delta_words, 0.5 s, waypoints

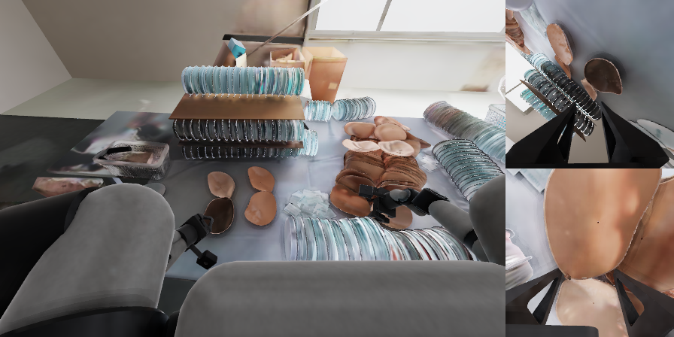R 471 667 425, -21 94 26, 39 -16 91, 83. L -154 572 312, 31 62 72, -72 65 -25, 39. Base. Camera 699, 0 71 70, 100 0 0

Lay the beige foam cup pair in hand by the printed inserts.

R left 4 down 3 away 2 ccw 1 close 5 L right 0 open 1 B500500500
